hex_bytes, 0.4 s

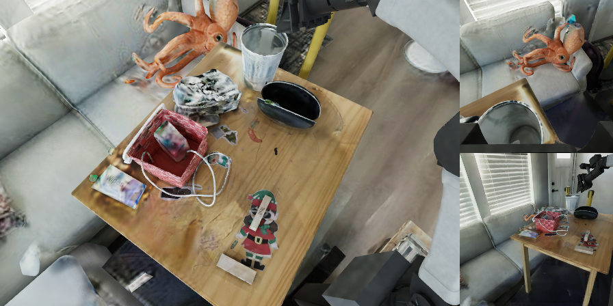R 138 380 518, -47 59 66, 85 11 51, 44. Camera 545, 1 89 45, 100 -1 0

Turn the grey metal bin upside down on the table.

78E83890C7CD7F181B688
